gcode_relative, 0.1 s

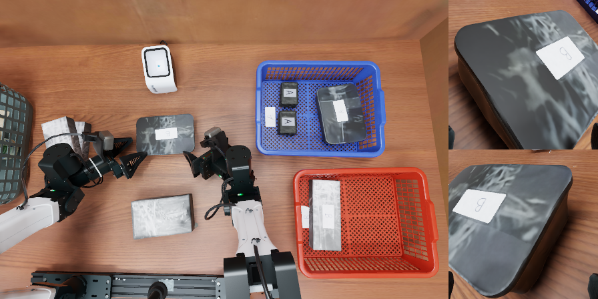R 399 -93 52, 55 71 -44, 55 -70 -45, 83. L 397 93 52, 54 -70 -45, -54 -71 45, 86. Camera 305 -196 699, 13 4 -99, 1 -100 -4

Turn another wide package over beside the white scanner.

T1 G91 G1 X0.1 Y0.1 Z0.4 A0.1 B0.0 C0.3 S82.4
